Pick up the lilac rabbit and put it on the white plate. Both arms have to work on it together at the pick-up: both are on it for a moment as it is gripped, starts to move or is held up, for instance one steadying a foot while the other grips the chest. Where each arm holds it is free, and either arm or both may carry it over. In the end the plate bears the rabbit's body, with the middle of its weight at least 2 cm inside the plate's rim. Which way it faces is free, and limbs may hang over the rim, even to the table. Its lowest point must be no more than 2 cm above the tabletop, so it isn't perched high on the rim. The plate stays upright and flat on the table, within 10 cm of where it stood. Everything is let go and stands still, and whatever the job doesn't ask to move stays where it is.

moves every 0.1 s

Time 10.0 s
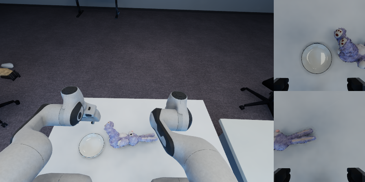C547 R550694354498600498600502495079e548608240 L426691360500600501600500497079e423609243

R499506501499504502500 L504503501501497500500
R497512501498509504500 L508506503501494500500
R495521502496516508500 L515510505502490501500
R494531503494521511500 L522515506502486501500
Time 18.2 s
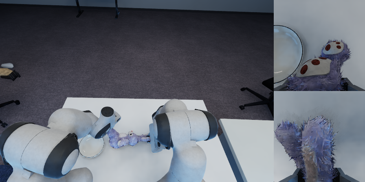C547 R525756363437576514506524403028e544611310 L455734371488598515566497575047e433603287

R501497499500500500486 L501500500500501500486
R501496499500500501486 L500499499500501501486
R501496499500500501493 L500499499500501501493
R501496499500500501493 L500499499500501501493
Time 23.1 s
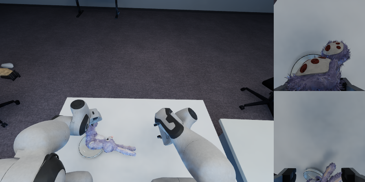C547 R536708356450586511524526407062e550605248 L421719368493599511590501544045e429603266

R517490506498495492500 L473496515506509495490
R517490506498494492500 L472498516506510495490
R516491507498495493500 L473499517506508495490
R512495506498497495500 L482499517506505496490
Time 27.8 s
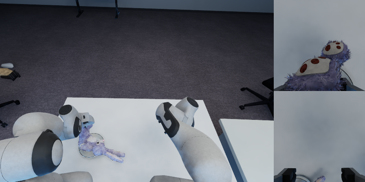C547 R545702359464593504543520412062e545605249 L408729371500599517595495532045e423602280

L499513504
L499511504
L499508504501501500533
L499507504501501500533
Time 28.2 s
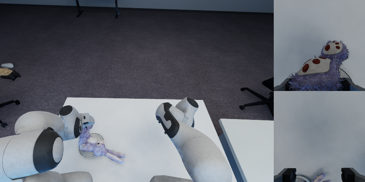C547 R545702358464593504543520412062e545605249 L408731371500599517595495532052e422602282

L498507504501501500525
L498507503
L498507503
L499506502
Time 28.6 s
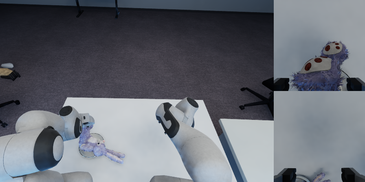C547 R545702358464593504543520412062e545605249 L408731372500598518595495531078e422602283

L499504502
L500501502
L500499502
L500498503
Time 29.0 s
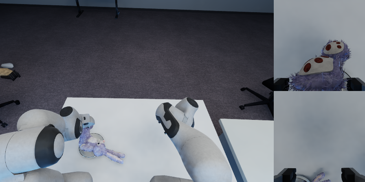C547 R544702358464593504543520412062e545605249 L408733372500598517595495531078e422602285

L500498502
L500498502
hold
hold
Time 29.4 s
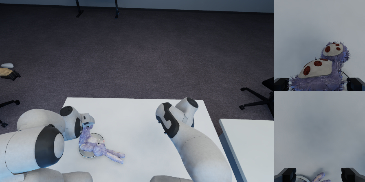C547 R544702358464593504543520412062e545605249 L408732373500598518595495531078e422602284

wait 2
L500490497
L500479495
L500461493
L500445490
L499430489
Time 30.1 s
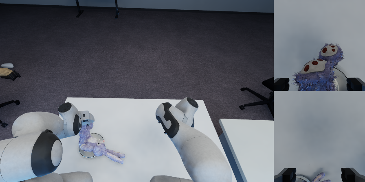C547 R544702358464593504543520412062e545605249 L409725373502599516595494531078e423602277

L498422487
L496440487
L494462487501498503500
L493484488500498504500
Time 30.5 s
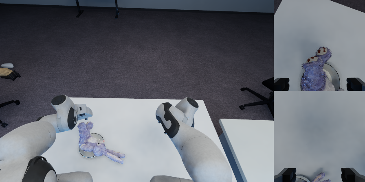C547 R544702358464593504543520412062e545605249 L410707373504598518595491529078e425603261

L492497489499498504500
L493502490498498504500
L493502491498498504500
L494501492499498503500
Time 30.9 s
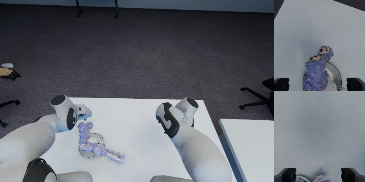C547 R544702358464593504543520412062e545605249 L408708371502598517595493530078e425603259

L497500494
L500498496
L501497497
L502497498
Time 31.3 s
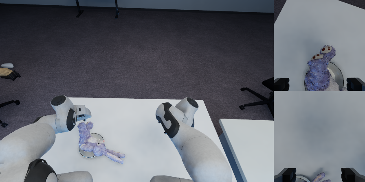C547 R544702358464593504543520412062e545605249 L408708370500599517595495531078e426604259

L501497499
hold
hold
hold
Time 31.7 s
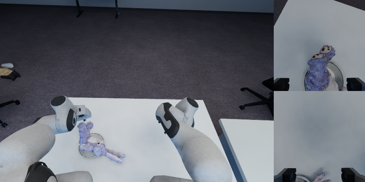C547 R544702358464593504543520412062e545605249 L408707370500598518595495531078e426604257

hold
hold
hold
hold
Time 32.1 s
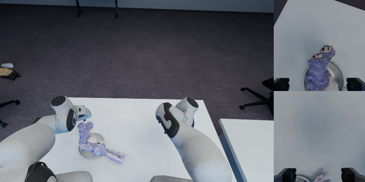C547 R544702358464593504543520412062e545605249 L408707370500598518595495531078e426604257

hold
hold
hold
hold
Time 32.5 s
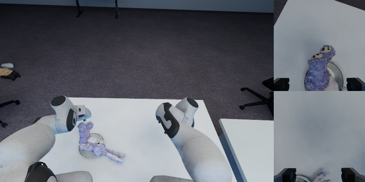C547 R544702358464593504543520412062e545605249 L408707370500598518595495531078e426604257

hold
hold
hold
hold
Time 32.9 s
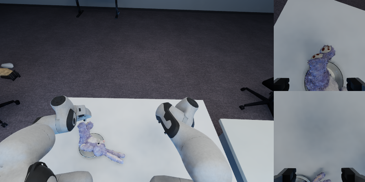C547 R544702358464593504543520412062e545605249 L408707370500598518595495531078e426604257

done
